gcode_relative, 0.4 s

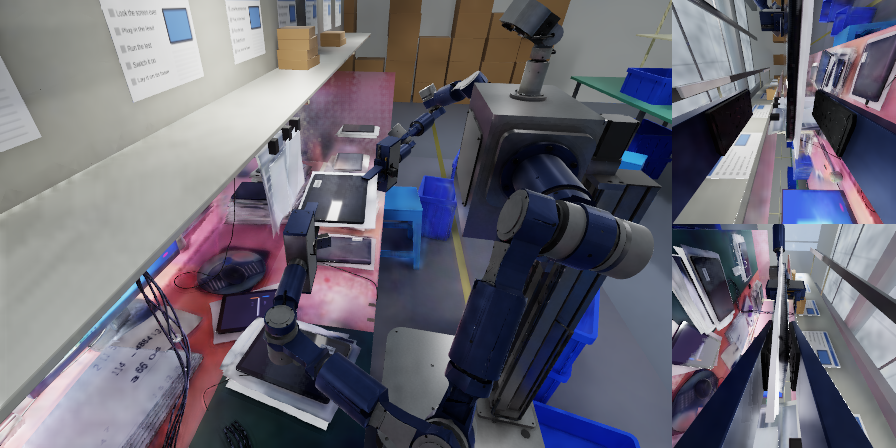R 330 -92 402, 36 93 -2, 1 1 100, 11. L 427 142 406, 10 -99 0, -1 0 -100, 58. Camera 228 774 830, 18 -81 -56, -98 -22 -1

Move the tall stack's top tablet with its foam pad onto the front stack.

T1 G91 G1 X0.0 Y0.0 Z0.1 A0.0 B0.0 C0.0 S0.0
T2 G91 G1 X8.7 Y-8.0 Z12.0 A0.1 B0.1 C0.0 S49.3
